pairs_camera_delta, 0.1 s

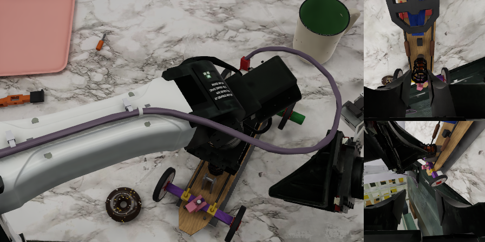R 156 103 535, -83 -9 55, 51 27 82, 61. L 63 60 606, 20 16 97, 87 42 -25, 29. Camera 697, -5 -41 -91

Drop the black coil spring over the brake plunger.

R: position x=+0 y=+0 z=+0 grip=+1 | L: position x=+1 y=+2 z=+6 rotation rx=+0.0 ry=-0.1 rz=-0.1 grip=-15
